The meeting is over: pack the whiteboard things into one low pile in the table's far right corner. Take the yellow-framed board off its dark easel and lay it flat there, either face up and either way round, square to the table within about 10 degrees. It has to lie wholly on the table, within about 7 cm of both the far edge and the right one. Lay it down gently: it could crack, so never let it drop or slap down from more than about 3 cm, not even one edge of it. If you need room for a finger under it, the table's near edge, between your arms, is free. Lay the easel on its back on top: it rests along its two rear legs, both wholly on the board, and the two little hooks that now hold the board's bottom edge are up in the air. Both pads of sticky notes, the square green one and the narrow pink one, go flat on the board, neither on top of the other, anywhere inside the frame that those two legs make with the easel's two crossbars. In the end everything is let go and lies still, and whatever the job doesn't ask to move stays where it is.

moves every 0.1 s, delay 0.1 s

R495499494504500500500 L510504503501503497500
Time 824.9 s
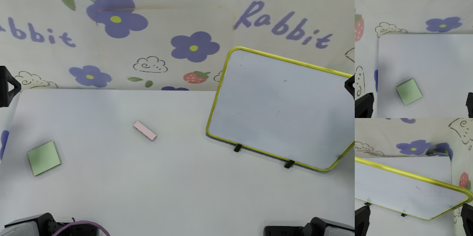C568 R589598309499585553600503496090 L412602311499589546600502499090

R489497487508501500500 L520508506502507493500
R483494480513501500494 L539516511503513486489
R480488477518502500494 L555519514505518480489
R481486478519503500492 L569520518508523476484
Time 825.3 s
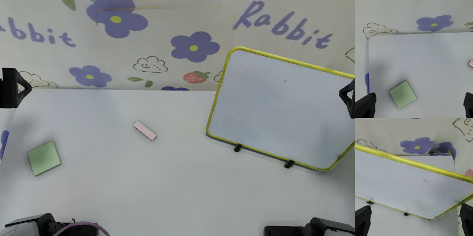C568 R584598303498580560600504498085 L420608313511589544599493489080

R482488480519503501500 L576518520511524472490
R484489482519504501494 L579514521513525470486
R485490482519505501500 L580511522513526469490
R486489482519506501494 L580508522514526468486
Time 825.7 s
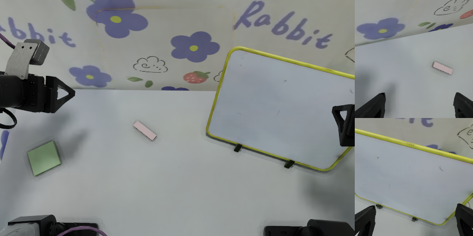C568 R576597294497568573600504501077 L442618317543580541589470465061

R489487483519507502500 L580508522513527468491
R494487486517509502500 L579511520511527468490
R499489489515511503500 L578508518511528467494
R506491495512512502500 L576506515512528467500
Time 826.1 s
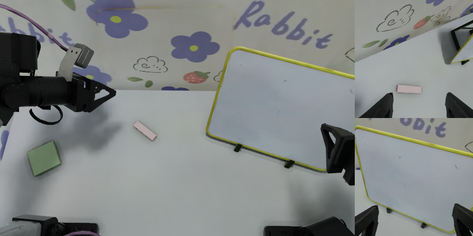C568 R568594287492555583600505507073 L465627322573562530566450443048

R513492500508514502500 L575504512512529467500
R517494503505513502500 L573503509513530468500
R512495502504509501500 L572502507513531468500
R508496501503506501500 L570503502515531469500
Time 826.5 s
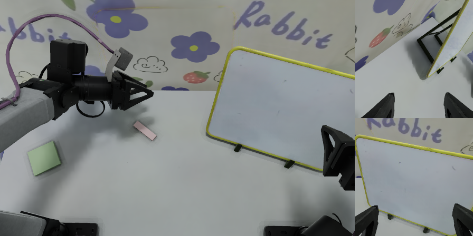C568 R570593287498551586600506499073 L486636325592538510533439428048

R505496501503504501500 L569503499516532470500
R504497501502503501500 L566497497518532472500
R501498500 L562493497520531473500
L547489494518526478500
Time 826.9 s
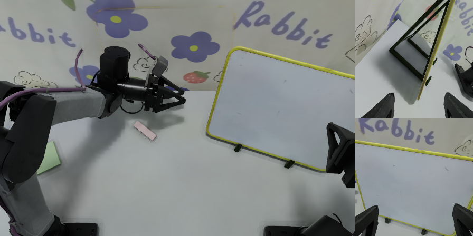C568 R571592287501550587600506495073 L508645325598514484496441419048

L534490492515522482500
L516487492511514489500
L507487494508509493500
L501490495505505496500
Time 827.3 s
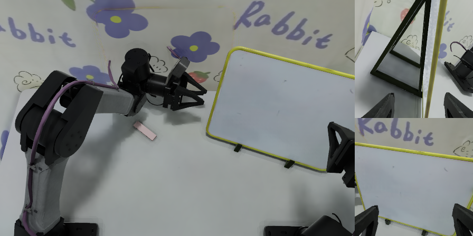C568 R572592287502549587600507494073 L516645324595503470476452416048

L501493496503504497500
L501495497503503498500
L501498498502503499500
hold
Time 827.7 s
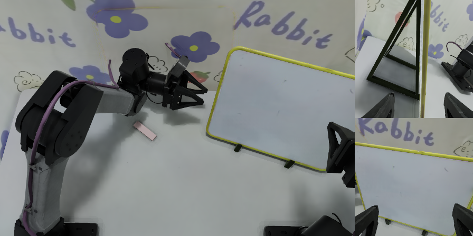C568 R571592287501549587600507495073 L516642323595502468473455415048

L501502499
L501503499
L501503499
hold
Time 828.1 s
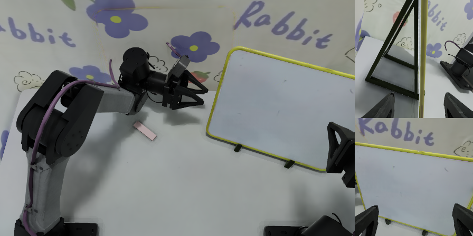C568 R571592287501549587600507495073 L516643323594502467471455415048

hold
hold
hold
L509500496
L517499492
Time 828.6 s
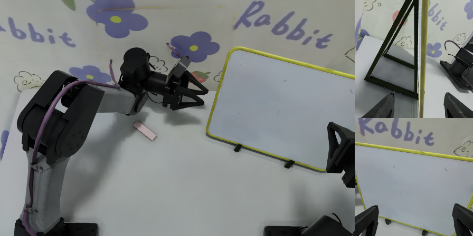C568 R571592287501549587600507495073 L516643323594502467471455416048

L526498489501499500492
L530498490501498500492
L528498494501496499490
L525498498501496499494
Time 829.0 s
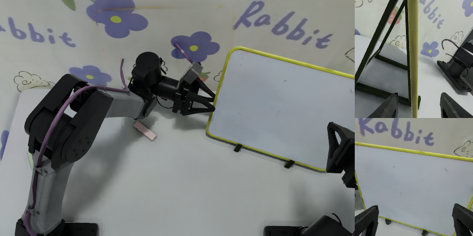C568 R571592287501549587600507495073 L525643317593502463468455416038

L516500503500495500500
L508499505500496500500
L502499507500496500500
L500499507500496500500
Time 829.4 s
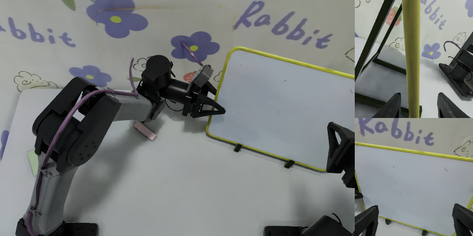C568 R571592287501549587600507495073 L529643316593502464469455416035

L500498506500497500465
L500499505500497500465
L500498504501498499487
L499498502
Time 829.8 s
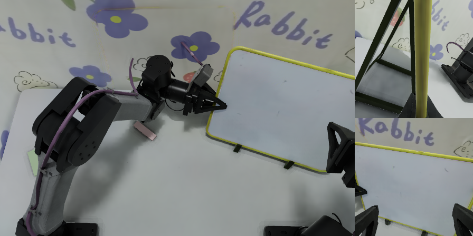C568 R571592287501549587600507495073 L529643317594503466471455415005

L500497501
L500497501
L501489504
L502481507
L503471509
L504461509
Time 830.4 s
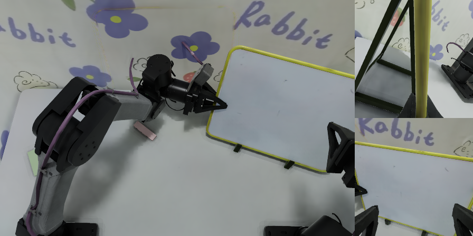C568 R571592287501549587600507495073 L530643318594503466471454416005

L502455507
L501448504503500498496
L499450502505500497496
L499453502507500495496
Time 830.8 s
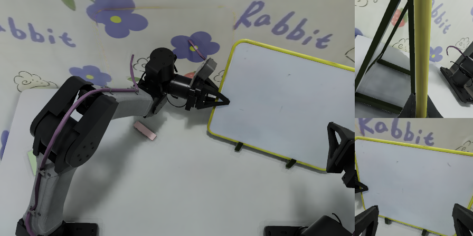C568 R571592287501549587600507495073 L531640319594505467474448419005

L499457501508500494496
L499459501509500494496
L499460501510500493496
L498459501510501493496
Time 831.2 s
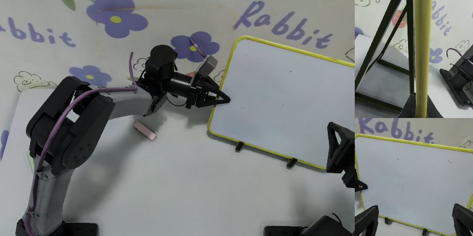C568 R571592287501549587600507495073 L531639320594505467475447419005

L499461500510501493496
L499467500509501494496
L498478500507501496496
L499492499503501498496
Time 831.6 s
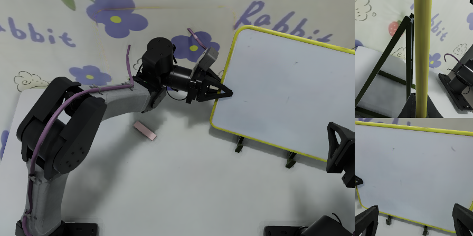C568 R571592287501549587600507495073 L531628320595502468472454415005

L499503498
L500508498
L500508499
L500508499
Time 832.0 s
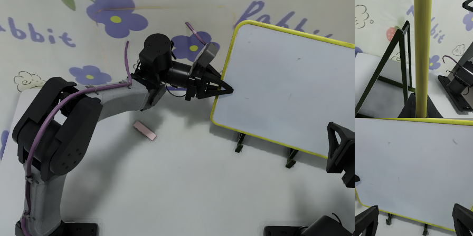C568 R571592287501549587600507495073 L530627320594502467471456415005

L501508500
L501508500
L501508500
L501508500
L501508500
L495499494498498502496
L490491488497497503496
L481474478495494505496
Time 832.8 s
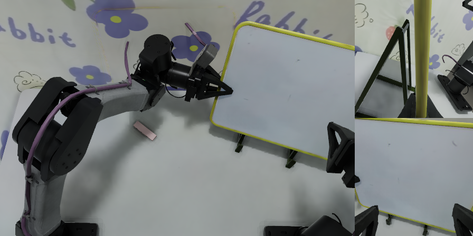C568 R571592287501549587600507495073 L529630318594503467473453416005

L474449470496492506496
L467430467497491505496
L463428467498490505496
L455444471493489508496
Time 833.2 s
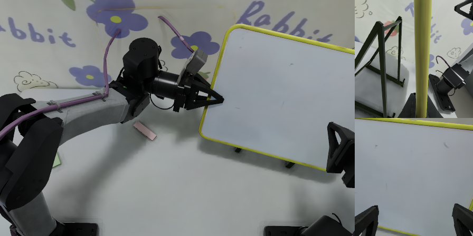C568 R571592287501549587600507495073 L520614308596507475482448417005

L449463476488488511496
L442478481483487513496
L438485483481487513496
L436489480481487512496
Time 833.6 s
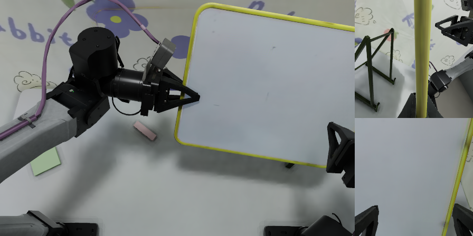C568 R571592287501549587600507495073 L503600303598514488499440420005

L436489476481488510496
L437490469481488508496
L438491464481488506496
L442493457479487504496
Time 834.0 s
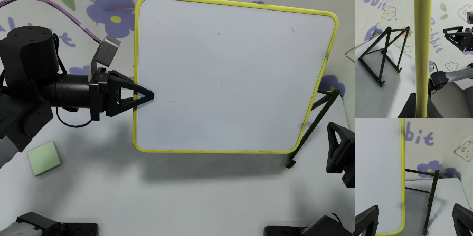C568 R571592287501549587600507495073 L482594300597522506520431430005

L446495453478487503496
R496507508501501499495 L457503454475488503496
R492514517502503499495 L466510457473490503496
R484527530504506498491 L476517467471493503496
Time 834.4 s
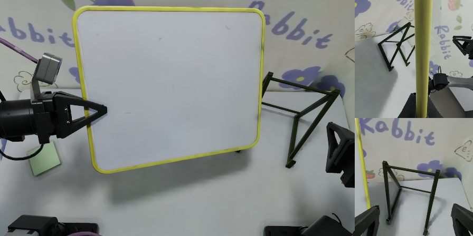C568 R570595288501550587600506496068 L465595293592531523538422450005

R479532540507509498494 L481522476471494504496
R474535544511511498490 L485527487471496504496
R474533545515514499493 L486530496470498504496
R473532540519515501491 L485528504469500504496
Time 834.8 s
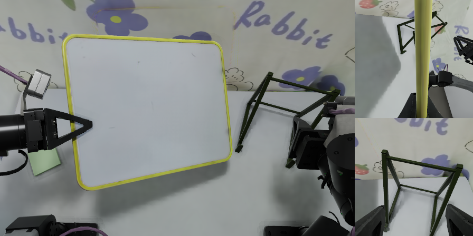C568 R561612299508550586600497492056 L458605292586547522551417476005

R473531536522516502495 L484524509470500504496
R473533528525516503500 L487515507475501501496
R474533524526516505500 L491508502478501499496
R476533516527515506500 L499498494484501496496
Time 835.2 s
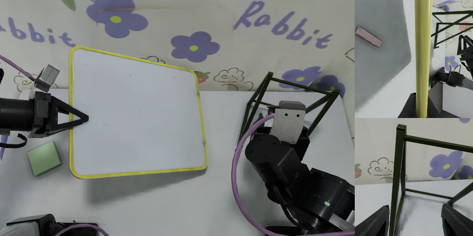C568 R550633307519540590598489484051 L451616301579561512561421496005

R479530510528515509500 L505491488488501493496
R484520505527513510500 L508487484491501491496
R489511502524512511500 L510485484491501490496
R496494502520510512500 L510485485492500490496
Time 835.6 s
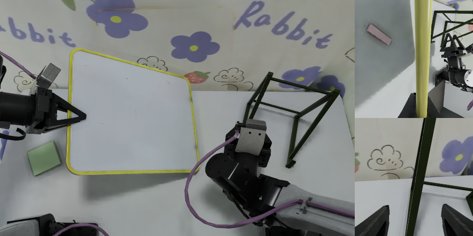C568 R543648308526524594597490476051 L450618301577563509564423498005

R500487502515508511500 L509485486492500490496
R505486501510506508500 L509486487492500490496
R506492500506505504500 L509487488493500490496
R506496499503504501500 L509488491494499490496
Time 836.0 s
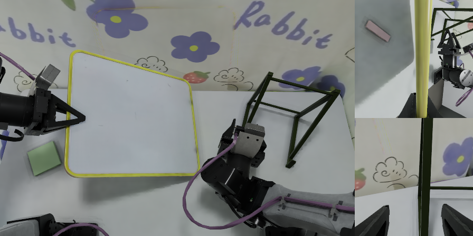C568 R542645308527516595596501472051 L450617300578562507563422499005

R506497499503504500500 L508490493495499491496
R505498499502503500500 L506493495496499493496
R504499499 L504496498497500496496
R503501499 L502498499
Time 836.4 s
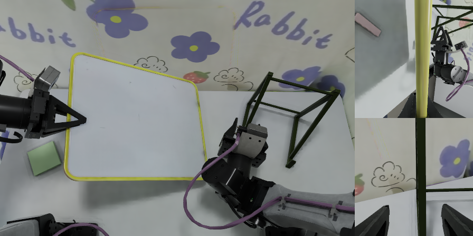C568 R543644308530514594595503469051 L452614298582557505557418503005

R501501500
hold
hold
hold
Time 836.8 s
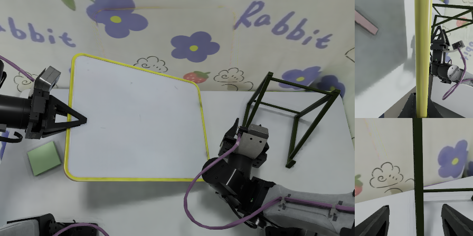C568 R544644308531514594595503469051 L452614298582557504556418504005

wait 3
R504503508
R509504515499498499500
R510505521
R506502524500496500500
R498498524501495502500
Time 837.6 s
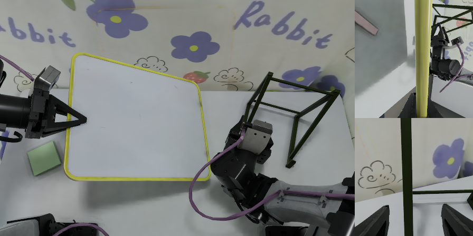C568 R549647312533515593594500466051 L452614298582557504556418504005

R497497522501494502500
R494495516502494503500
R492495510502495502500
R491495506502495502500
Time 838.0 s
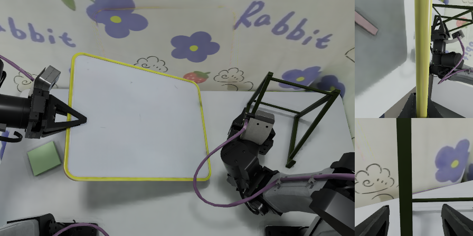C568 R550648317532515594595500468051 L452614298582557504556418504005

R493495504501496502500
R494496503501497502460
R495497503501497501460
R496496503501498501468
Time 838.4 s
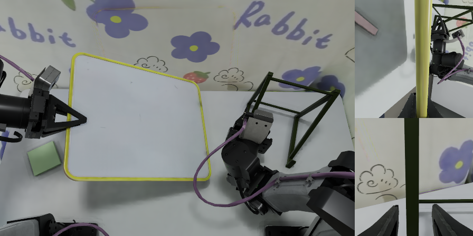C568 R549647317530515594595501470011 L452614298582557504556418504005

R497497502501499501489
R499498501500500501492
R500498501500500501492
R500498501500500501492
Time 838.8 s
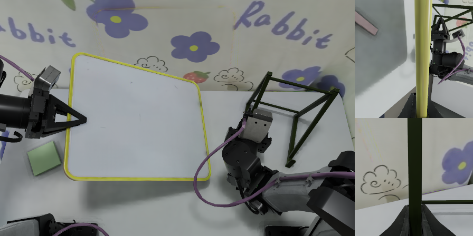C568 R548647318528515595596501471009 L452614298582557504556418504005

R500487500
R500476498
R506460502499500501492
R511453506497499500492
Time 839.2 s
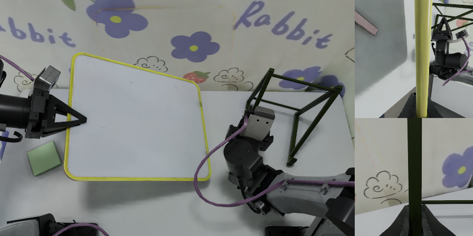C568 R548639318527513595596505472009 L452614298582557504556418504005

R520451510491497498492
R524454511486494496492
R529460507480490494492
R530468501474486493492
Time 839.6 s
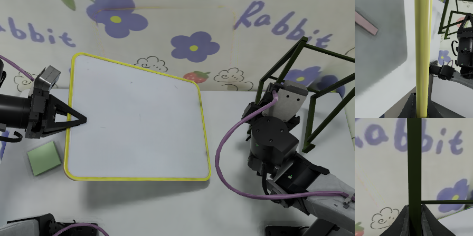C568 R557616323527515595595512471009 L452614298582557504556418504005

R530474493470483494492
R527476487468481495492
R523479480468480497492
R520482475468480499492
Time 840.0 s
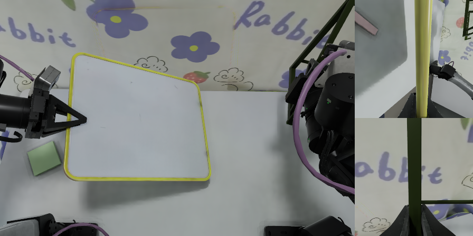C568 R571598324519533593597506478009 L452614298582557504556418504005

R511492474472482500492
R504499476476483500492
R495512484482486500492
R491516490487490500492
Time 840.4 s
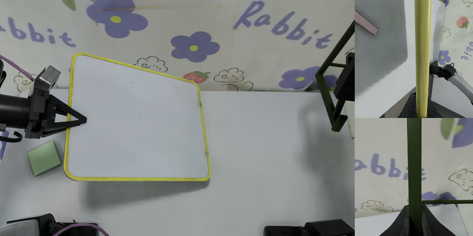C568 R577591318508550586599503489009 L452614298582557504557418504005

R492512494492494500492
R494505498496496500492
R497500500
R497497501
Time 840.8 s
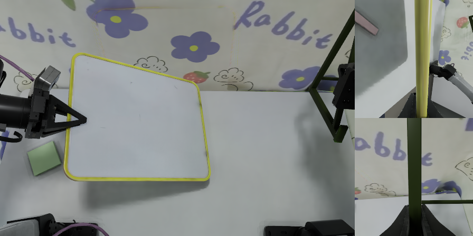C568 R576595316504557582600503493009 L452614298582557504557418504005

R498496501
R499497501
hold
hold
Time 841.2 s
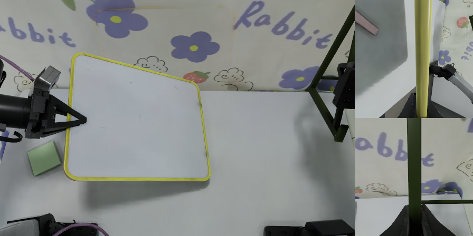C568 R576594317503557582600503494009 L452614298582557504557418504005

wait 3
L511501502501501498496
L522502503501502497496
L540504506501504495496
L553505507500504493496
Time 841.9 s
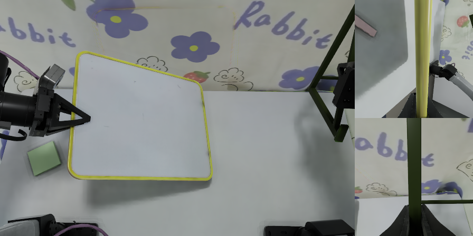C568 R576594317503557582600503494009 L457615299582557501557418501005

L560505509500503491496
L562503513501501490496
L563502516503500488496
L564501518504500487496
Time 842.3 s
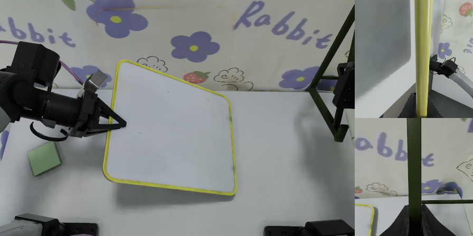C568 R576594317503557582600503494009 L475621298583555492555417501005

L566502519504499487496
L567503520504499487496
L568503519505498487496
L567502519506497487496
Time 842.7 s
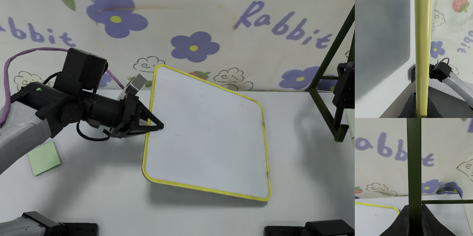C568 R576594317503557582600503494009 L495626298586548486549413502005

L567502518508495487496
L567501517509493486496
L567502515510492485496
L566501514511491483496
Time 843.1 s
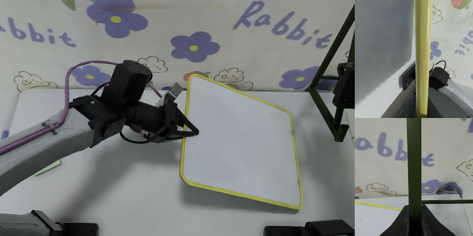C568 R576594317503557582600503494009 L514634296588544482545411505005

L565501513512490482496
L563504512511489483496
L554506511510488484496
L546507512508487485496
